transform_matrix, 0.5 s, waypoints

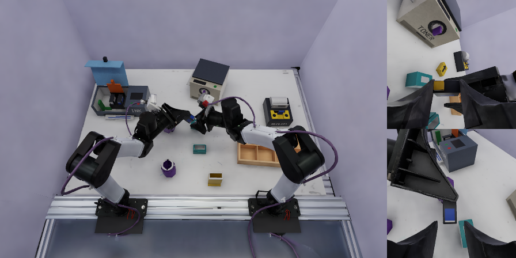R 334 11 122, 38 87 -32, 91 -41 -6, 48. L 358 58 138, 78 -60 -16, -17 -44 88, 44. Camera -150 10 957, 47 1 -88, 0 -100 -1
right matrix: 0.180 0.909 0.375 0.334 0.267 -0.412 0.871 0.011 0.947 -0.057 -0.317 0.122; gripper: 0.048
left matrix: 0.600 -0.165 0.782 0.358 0.664 -0.443 -0.603 0.058 0.446 0.881 -0.156 0.138; gripper: 0.044

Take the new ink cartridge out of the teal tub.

right matrix: 0.148 0.912 0.384 0.343 0.247 -0.410 0.878 0.030 0.958 -0.035 -0.286 0.126
left matrix: 0.601 -0.165 0.782 0.358 0.664 -0.441 -0.604 0.058 0.444 0.882 -0.156 0.138; gripper: 0.000
